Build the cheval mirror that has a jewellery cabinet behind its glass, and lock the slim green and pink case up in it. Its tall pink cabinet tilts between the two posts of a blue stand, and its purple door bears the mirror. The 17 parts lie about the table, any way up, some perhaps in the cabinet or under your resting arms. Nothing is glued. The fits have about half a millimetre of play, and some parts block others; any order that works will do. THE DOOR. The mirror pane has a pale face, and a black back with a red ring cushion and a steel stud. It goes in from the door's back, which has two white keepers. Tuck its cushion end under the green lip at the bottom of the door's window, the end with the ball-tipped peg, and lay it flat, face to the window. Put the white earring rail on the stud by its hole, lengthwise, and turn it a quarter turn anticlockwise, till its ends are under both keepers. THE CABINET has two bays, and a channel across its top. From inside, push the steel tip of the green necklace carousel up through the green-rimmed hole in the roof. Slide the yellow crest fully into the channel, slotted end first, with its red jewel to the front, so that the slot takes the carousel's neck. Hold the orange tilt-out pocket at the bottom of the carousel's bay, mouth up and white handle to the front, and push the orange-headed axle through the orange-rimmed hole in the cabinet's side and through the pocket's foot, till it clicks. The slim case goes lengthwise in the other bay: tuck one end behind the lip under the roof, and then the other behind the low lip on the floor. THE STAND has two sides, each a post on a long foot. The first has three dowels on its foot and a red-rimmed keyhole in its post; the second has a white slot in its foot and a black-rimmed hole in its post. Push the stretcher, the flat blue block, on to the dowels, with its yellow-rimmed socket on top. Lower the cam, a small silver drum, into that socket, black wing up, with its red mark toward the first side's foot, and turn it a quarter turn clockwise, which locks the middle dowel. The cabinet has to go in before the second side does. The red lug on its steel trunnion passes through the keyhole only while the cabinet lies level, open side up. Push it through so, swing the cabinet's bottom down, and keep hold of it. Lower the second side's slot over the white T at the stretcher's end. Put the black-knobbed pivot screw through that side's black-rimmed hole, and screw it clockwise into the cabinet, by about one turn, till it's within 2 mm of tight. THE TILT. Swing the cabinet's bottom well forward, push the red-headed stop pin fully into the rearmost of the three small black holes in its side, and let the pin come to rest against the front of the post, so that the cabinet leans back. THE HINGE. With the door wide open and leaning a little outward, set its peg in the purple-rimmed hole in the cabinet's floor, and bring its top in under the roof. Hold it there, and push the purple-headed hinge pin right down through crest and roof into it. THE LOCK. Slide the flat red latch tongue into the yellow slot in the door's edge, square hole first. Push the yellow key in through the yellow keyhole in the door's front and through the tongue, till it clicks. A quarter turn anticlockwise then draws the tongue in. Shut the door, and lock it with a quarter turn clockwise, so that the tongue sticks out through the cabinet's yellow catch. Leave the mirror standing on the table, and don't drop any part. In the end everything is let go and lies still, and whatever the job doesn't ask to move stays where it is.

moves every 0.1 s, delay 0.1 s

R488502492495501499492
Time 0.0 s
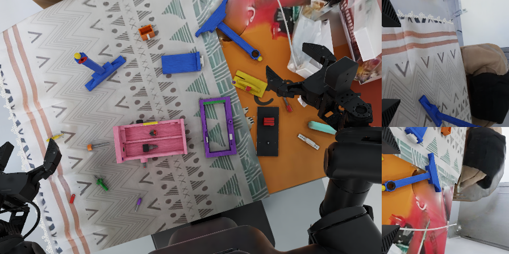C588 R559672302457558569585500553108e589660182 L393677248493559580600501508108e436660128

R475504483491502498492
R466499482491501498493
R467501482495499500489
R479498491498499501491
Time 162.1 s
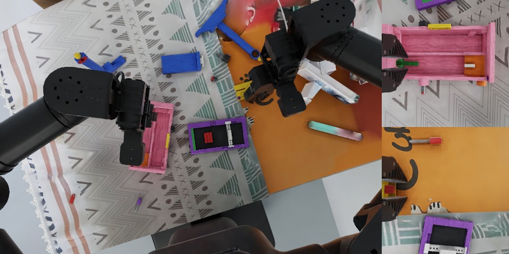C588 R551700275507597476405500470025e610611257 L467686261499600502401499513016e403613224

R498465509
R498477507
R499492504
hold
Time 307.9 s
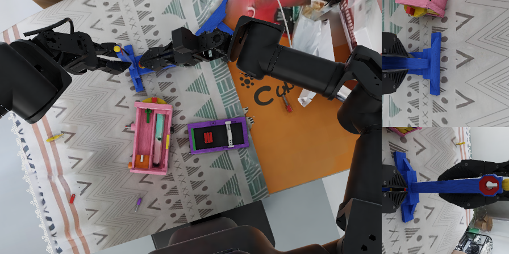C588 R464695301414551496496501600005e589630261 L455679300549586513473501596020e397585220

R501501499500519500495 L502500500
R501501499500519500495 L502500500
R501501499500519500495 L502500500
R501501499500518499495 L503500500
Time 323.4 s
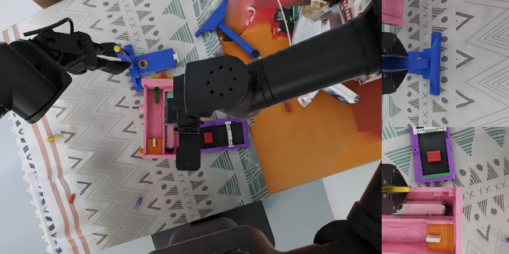C588 R495678262496600491400496498007e577579274 L455679300549586513473501596020e397585220

R505481537500497503493 L502500500
R505485530500497502493 L502500500
R504484532501496501493 L502500500
R505485534501495501493 L502500500
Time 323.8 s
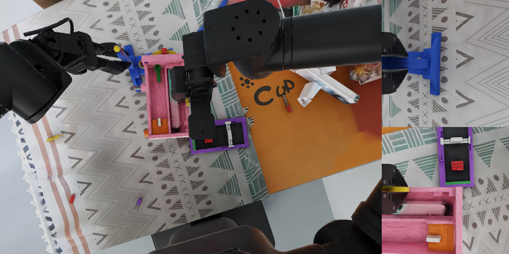C588 R497671275494599491401494491007e583579273 L455679300549586513473501596020e397585220

R503486533501496501493 L502500500
R503487533502496500493 L502500500
R502489533503496500493e494506503 L502500500
R502490530503496500493e493507503 L502500500
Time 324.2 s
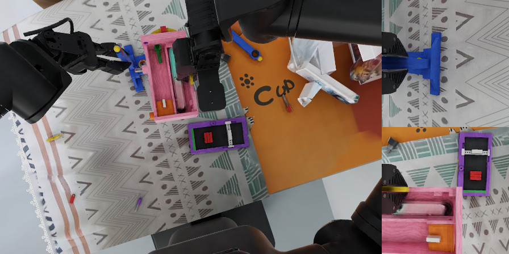C588 R499666289495600494402494484007e582579273 L455679300549586513473501596020e397585220

R500495518 L502500500
R495498513501498499493 L502500500
R492500512502497498493 L502500500
R491500511502497499493 L502500500
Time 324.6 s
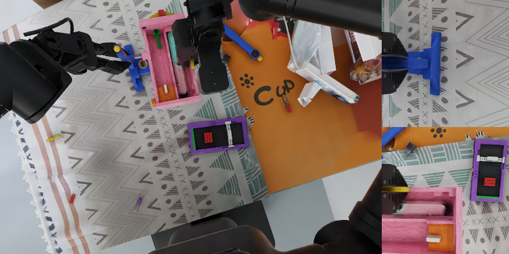C588 R498665296496600496402496480007e579580274 L455679300549586513473501596020e397585220

R493500509501498500493 L502500500
R494500508501498500493 L502500500
R494500506 L502500500
R494499505500499499493 L502500500
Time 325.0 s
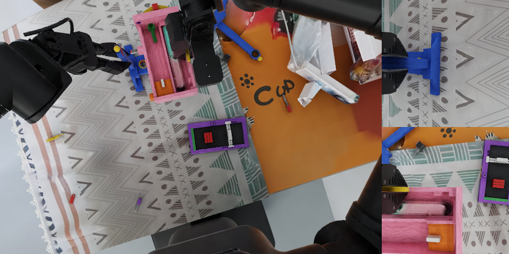C588 R496665299497600498403497477007e574580275 L455679300549586513473501596020e397585220

R495500505500499499493 L502500500
R495500504500498500493 L502500500
R496500503 L502500500
R497500502 L502500500
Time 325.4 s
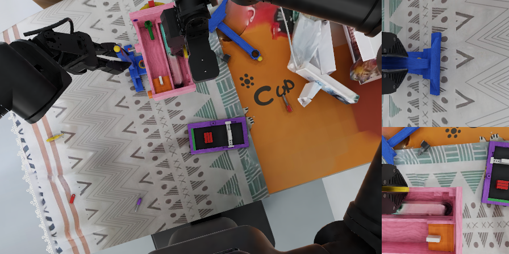C588 R495665301498600499403498475007e571580276 L455679300549586513473501596020e397585220

R498500500 L502500500
R498500499 L502500500
R498499499 L502500500
R498499499 L502500500
R498499499 L502500500
R498499498 L502500500
R499500498 L502500500
R499500499 L502500500
L502500500
L502500500
L502500500
L502500500
R496499498 L502500500
R494499498501499500493 L502500500
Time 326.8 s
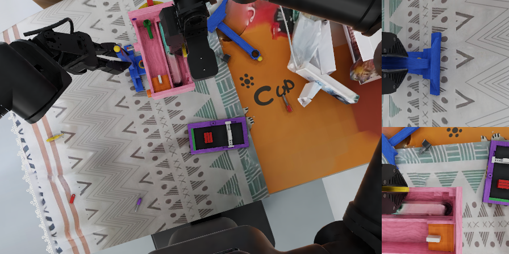C588 R494665301498600498403498475007e570581276 L455679300549586513473501596020e397585220

R496499500 L502500500
R496499500 L502500500
R494498500 L502500500
R496499500 L502500500
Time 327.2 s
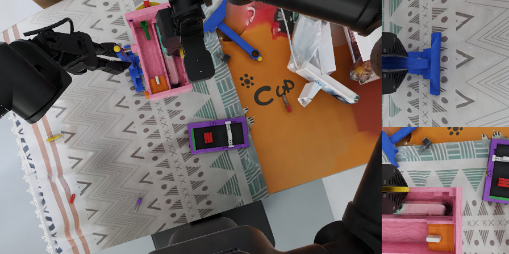C588 R492665301498600499404498474007e569580276 L455679300549586513473501596020e397585220

L502500500
L502500500
L502500500
L502500500
L502500500
L502500500
L502500500
L502500500
L502500500
L502500500
L502500500
L502500500
L502500500
R500500500 L502500500
R499499500 L502500500
R499499500 L502500500
R499500500 L502500500
L502500500
L502500500
L502500500
L502500500
L502500500
L502500500
L502500500
L502500500
L502500500
L502500500
L502500500
R498500499 L502500500
R496499499 L502500500
R494499499 L502500500
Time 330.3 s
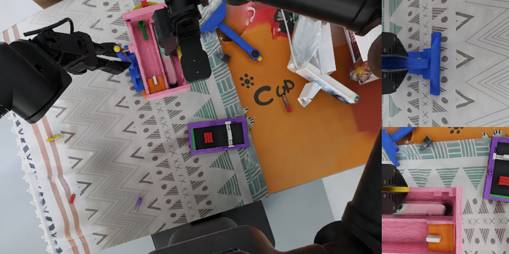C588 R491664301498600499404498474007e568580276 L455679300549586513473501596020e397585220

R494500499500500499493 L502500500
R496500499 L502500500
L502500500
L502500500
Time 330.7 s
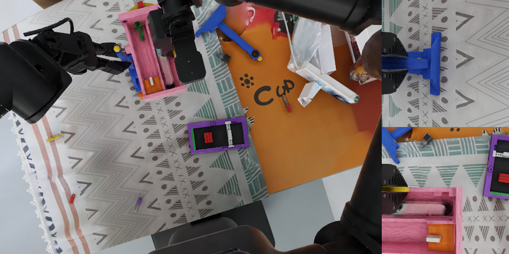C588 R489664301499600499404499474007e566580276 L455679300549586513473501596020e397585220

L502500500
L502500500
L502500500
L502500500
L502500500
L502500500
L502500500
L502500500
L502500500
L502500500
R498500499 L502500500
R495500498 L502500500
R494500498 L502500500
R493500498 L502500500
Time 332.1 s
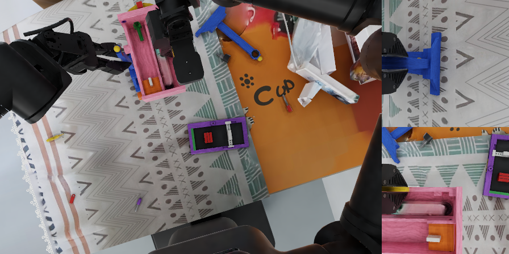C588 R488664300499600500404499474007e565580276 L455679300549586513473501596020e397585220

R493500498 L502500500
R495500498 L502500500
R498500499 L502500500
L502500500
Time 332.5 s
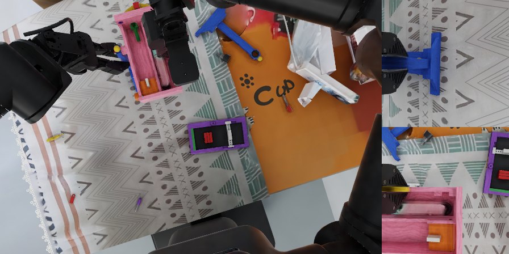C588 R487664300499600500404499474007e565580276 L455679300549586513473501596020e397585220

L502500500
L502500500
L502500500
L502500500
L502500500
L502500500
L502500500
L502500500
L502500500
L502500500
L502500500
R499502501506500502493 L503500500
R499503502513500504493 L503500500
R501503502517500504493 L503500500
R501503503518500504493 L503500500
R501503503518500505493 L503500500
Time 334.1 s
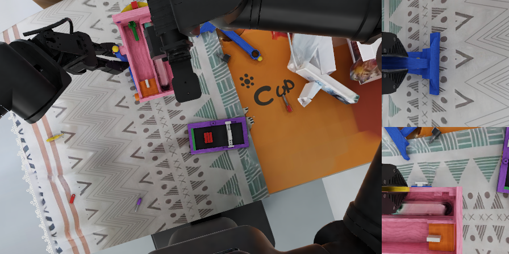C588 R486666301493597522404499474007e571578275 L455679300548586513473501596020e397585220

R501504503517500505493 L504500500
R501503503517500504493e515510499 L504500500
R501503504518500504493e512514500 L504500500
R501503504518501505493 L504500500
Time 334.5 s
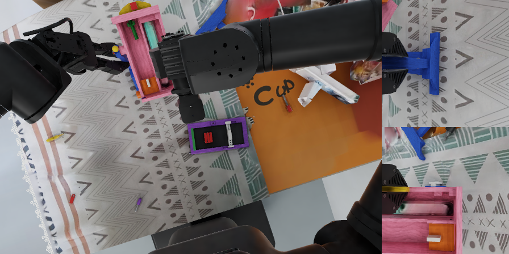C588 R485667303487588546404500473007e577580275 L455679300548586513473501596020e397585220

R501503504518501505493 L504500500
R501503504517500505493 L504500500
R500503505517500504493 L504500500
R500502505518501504493 L504500500
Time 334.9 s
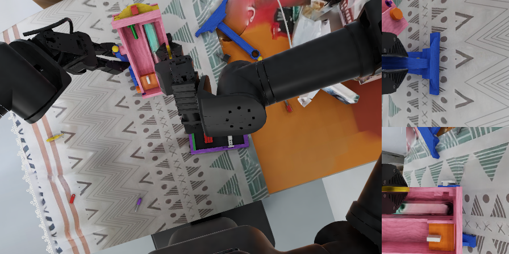C588 R485668305481572567404500474007e577587276 L455679300548586513473501596020e397585220

R500502505518501504493 L504500500
R500502505518500504493 L504500500
R499501505518500504493 L504500500
R500502503510500502493 L504500500
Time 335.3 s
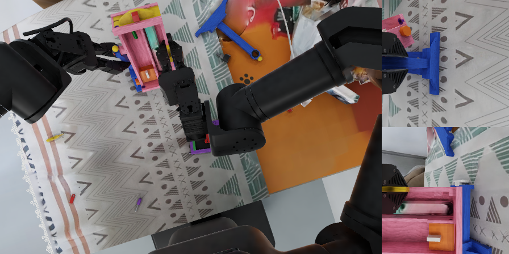C588 R484668307478550584403500474007e572593277 L455679300548586513473501596020e397585220

R500502501 L504500500
L504500500
L504500500
L504500500
L504500500
L504500500
L504500500
L504500500
L504500500
L504500500
L504500500
L504500500
L502500500
L500499500
L500499500500500500516
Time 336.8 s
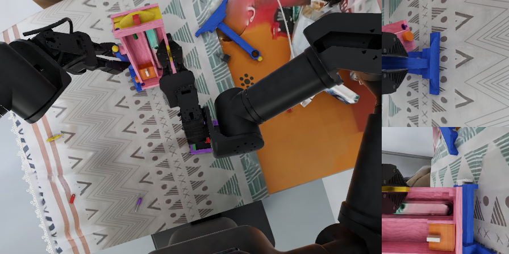C588 R484668307478548585403500474007e570595277 L455679300549586513473501596020e397585220

L501499500500500500516
R502500501 L501499501500500500514
R503500502 L500496505502500500506
R503500502 L500494507
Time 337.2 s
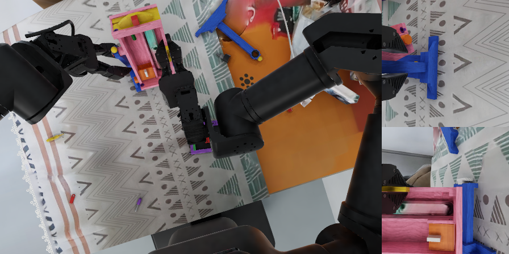C588 R483668307477548585404500474007e570595277 L455681298549587511473503596035e397586220

R503500501 L499494508
R503500501 L499494508
R503500501 L499494508
R502501501 L493483506
R502501501 L487472505
R502501501 L475464499504494499500
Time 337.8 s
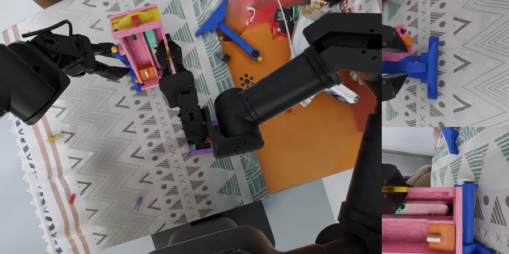C588 R484668307477548585404500474007e570595277 L453677297549587511473503596035e394584216

R502500501 L466463493506490498500
R502500501 L465470491507486498500
R502501501 L470478490508484497500
R502501501 L483486494506490498500
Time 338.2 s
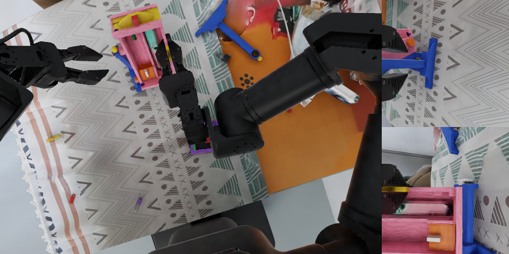C588 R484668307477548585404500474007e570595277 L439667292548584526455498589035e386581203

R502501501 L489487496506490499500
R502501501 L489486496508485498500
R502501501 L488486495509482497492
L491487495509483497492
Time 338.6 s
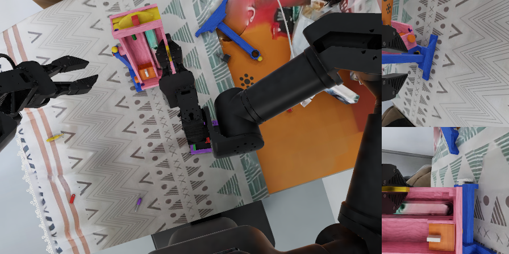C588 R484668307477548585404500474007e570595277 L434665288544580542438494578034e380584191

L495487495508483497489
L497488496508483497493
L499489498509483497495
L501492497508483497500
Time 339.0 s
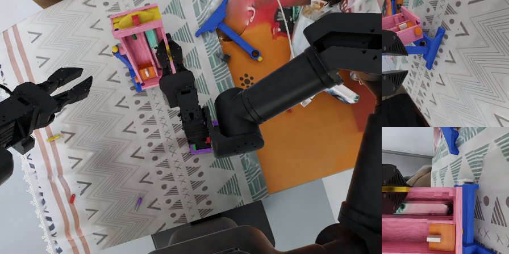C588 R484668307477548585403500474007e570595277 L433662285534573559420490559024e376588181

L505493497508483497500
L507493499508483497500e498514492
L510495498507483497500
L512496499508482497500
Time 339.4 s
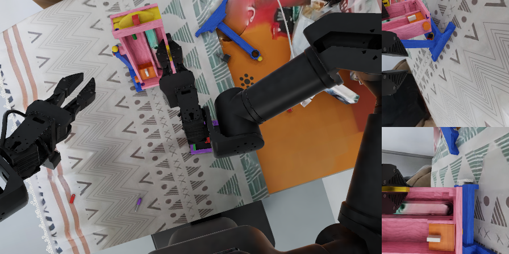C588 R484668307477548585403500474007e570595277 L436662283520565573407490535023e375593179

L515497499508483497500
L518500498507483496500
L521502500506483496500
L525504500506483497500
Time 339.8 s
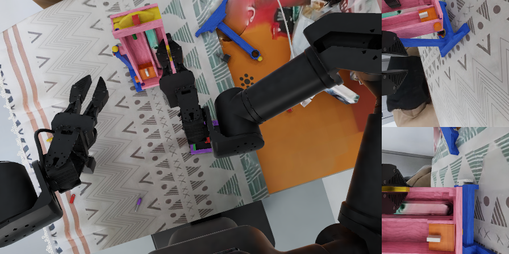C588 R484668307477548585403500474007e570595277 L442662282503557582401492509023e378598187

L529505502507483497500
L532507501505486496500e525532549
L523506502503490497500e520527533
L517502505503492498500
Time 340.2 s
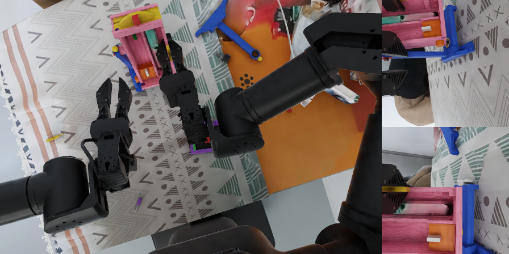C588 R484668307477548585403500474007e570595277 L454665282488551585401496489023e385607204

L515500507504493499500
L514500506503494499500
L510500505502495499500
L507498506503495499500
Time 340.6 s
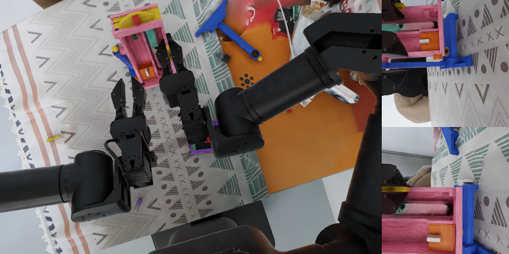C588 R484668307477548585403500474007e570595277 L460666283483550585402498481023e392613213

L505497506503496499500
L504498505502496500500
L503497505502496500500
L504497505502497499500
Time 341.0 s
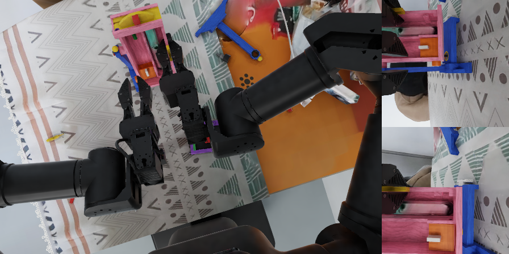C588 R484668307477548585403500474007e570595277 L464667283480548585403499477023e396616216

L503496505502496499500
L501496504502497500500
L499496504
L497496504
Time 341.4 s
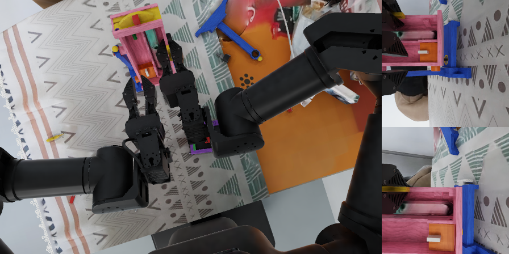C588 R484668307477548585403500474007e570595277 L465667284478548585403500476023e399618218

L497496504
L497496503
L497496503
L497496503
L497495503
L497495503
L498496503
L498496503
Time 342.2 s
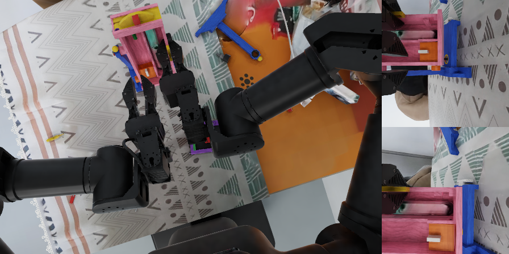C588 R484668307477548585403500474007e570595277 L465667284478547585403499475023e399618218

L498496503
L498496503
L498496503
L499497502
L499498502
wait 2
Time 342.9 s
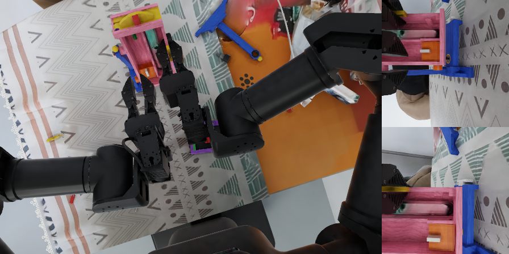C588 R484668307477548585403500474007e570595277 L464666285477547585403500474023e399618218

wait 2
L498504509
L496507516
L494507517500499500500
L497504510
L498504508
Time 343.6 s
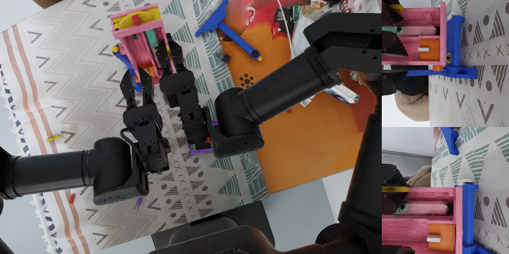C588 R484668307477548585403500474007e570595277 L463669290477547585404500474023e399617219

L499505508
L498505508
L499504506
L499504505
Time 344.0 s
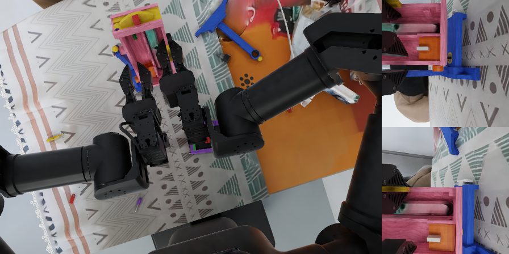C588 R484668307477548585403500474007e570595277 L462670294477547585404500474023e399617219

L499504505
L499504505
L499504504
L500503502
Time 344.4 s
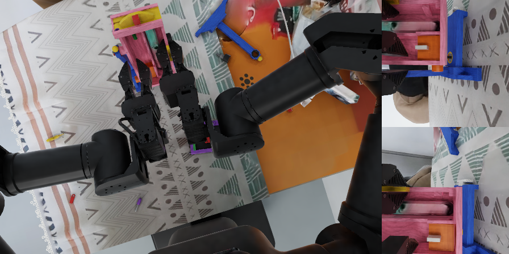C588 R484668307477548585403500474007e570595277 L461671296477547585404500474023e399618219

L501502500
L502501499500500500477
L501501499500500500477
L500501499500500500485
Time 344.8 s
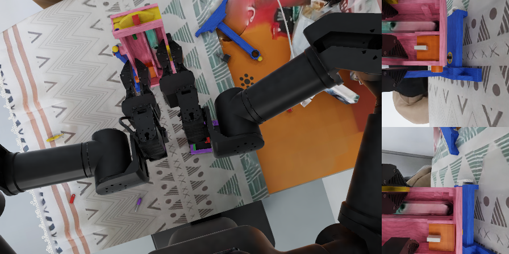C588 R484668307477548585403500474007e570595277 L461672296477546585404500474007e400618219

L500501500500500500493
L500501500500500500493
L500501500500500500493
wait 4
R500500500500500500514
R500500500500500500512
R499499499500500500510
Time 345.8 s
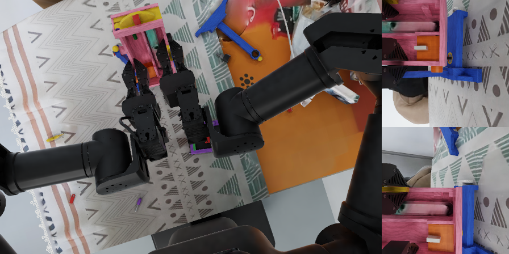C588 R485669308479548585403501475015e570595277 L462672296477546586404500474007e400618219

R496497498
R496497498
R495497498
R495497498
R498492489
R500487481
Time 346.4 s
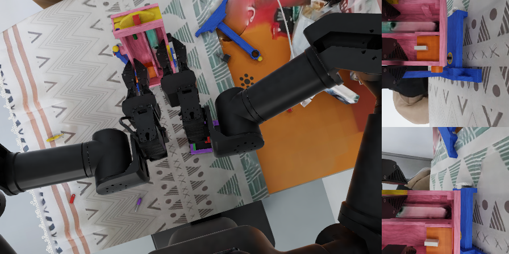C588 R486668307479548585403502476019e570595277 L462672296477546586403500474007e400618219

R498489485
R498490487
R500489486
R499489486
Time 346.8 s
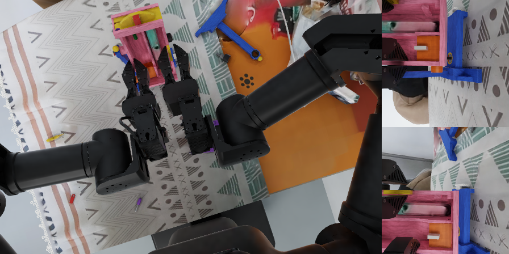C588 R487665301479548585403502475019e571595277 L462672296477546586403500474007e400618219

R498491489
R498492491
R497492492
R497492492e495492501
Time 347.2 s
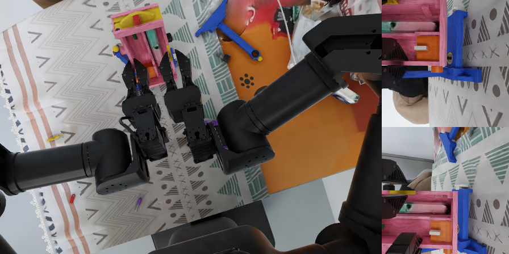C588 R488663298479548585403502475019e570594277 L462672296477546586404500474007e400618219

R497493492e494492501
R496493492
R496494493
R496495495
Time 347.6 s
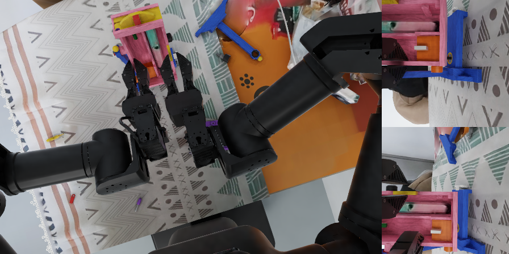C588 R489662296480548585403502476019e569592277 L462672296477546586404500474007e400618219

R495496496
R496496497
R495496497
R495496498
R495496498
R495496498
R495496498
R495496498
R495496498
R496497498
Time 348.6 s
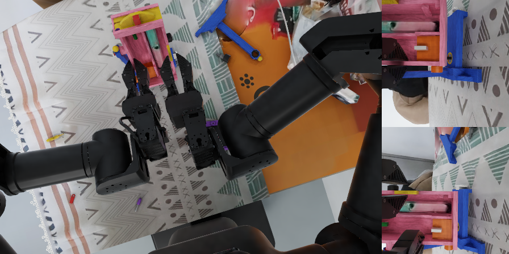C588 R488661295479548585403502475019e569592277 L462672296477546586404500474007e400618219

R497498499
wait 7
L499500499
L499500499499501499493
hold
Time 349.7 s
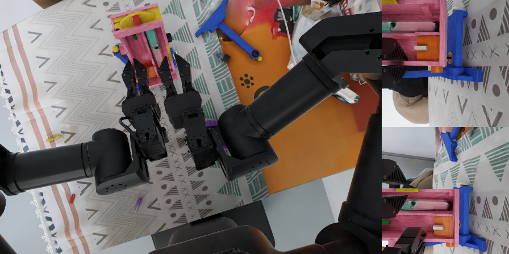C588 R488661295478548585403501474019e569592277 L461672296477547585403500474007e399618219

hold
hold
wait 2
R511489509495495497500
R522477518489491494500
